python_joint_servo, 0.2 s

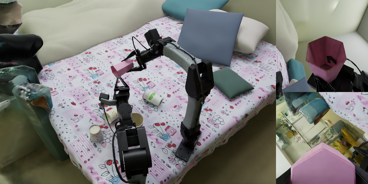R joints -28 94 92 -50 -60 75, 404 -278 291, 67 63 -39, -61 18 -77, 54. L joints -47 116 63 73 -3 -83, 385 -178 256, 68 -66 34, -31 17 94, 93. Camera -64 360 901, 37 -60 -71, -85 -53 0
right.servo_j([-0.486, 1.638, 1.601, -0.878, -1.055, 1.302])
right.gripper.move(0.054)
left.servo_j([-0.827, 2.027, 1.106, 1.267, -0.056, -1.456])
left.gripper.move(0.093)

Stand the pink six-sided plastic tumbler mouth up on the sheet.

right.servo_j([-0.484, 1.638, 1.596, -0.876, -1.052, 1.304])
right.gripper.move(0.052)
left.servo_j([-0.827, 2.028, 1.106, 1.268, -0.056, -1.456])
left.gripper.move(0.092)
